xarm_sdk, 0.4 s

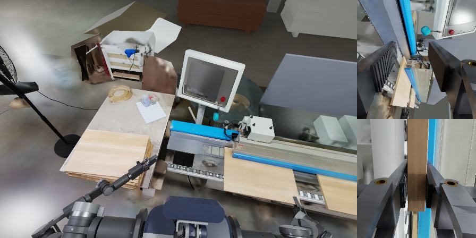R 332 -762 31, 99 11 2, -2 0 100, 15. L 456 216 215, 73 -66 -17, 13 -11 98, 40. Camera -54 42 1288, 63 3 -78, 8 -100 2
right.set_servo_cartesian([332.4, -762.1, 31.3, 89.1, 0.3, 96.6])
right.set_gripper_position(172)
left.set_servo_cartesian([456.5, 215.6, 215.3, 100.0, 0.4, 48.0])
left.set_gripper_position(452)

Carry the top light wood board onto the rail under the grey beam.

right.set_servo_cartesian([331.9, -769.7, 31.8, 89.3, 0.2, 96.2])
right.set_gripper_position(0)
left.set_servo_cartesian([456.6, 215.4, 215.6, 100.0, 0.4, 48.0])
left.set_gripper_position(464)
